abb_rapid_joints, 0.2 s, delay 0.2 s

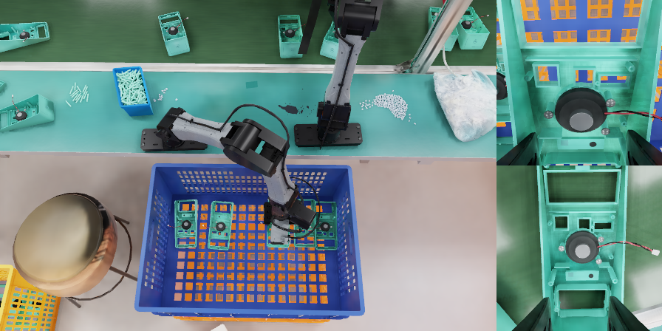R joints -10 113 90 -64 1 13, 377 -301 89, 5 -2 -100, -40 -91 0, 39. L joints -122 153 78 -17 -2 60, -188 -86 -215, 5 1 -100, 4 100 1, 58. Camera -547 -3 1057, 40 1 -92, -2 -100 -2
T_ROB_R: MoveAbsJ [-10.1,112.8,90.0,-64.4,0.8,13.5], vmax, fine, tool0;
T_ROB_R: g_MoveTo 38.6;
T_ROB_L: MoveAbsJ [-121.8,152.7,77.6,-16.9,-2.3,60.1], vmax, fine, tool0;
T_ROB_L: g_MoveTo 58.2;

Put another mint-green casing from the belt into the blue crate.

T_ROB_R: MoveAbsJ [-10.3,114.5,89.8,-64.0,0.5,13.2], vmax, fine, tool0;
T_ROB_R: g_MoveTo 38.1;
T_ROB_L: MoveAbsJ [-120.7,153.7,77.6,-15.7,-2.5,60.4], vmax, fine, tool0;
T_ROB_L: g_MoveTo 70.2;
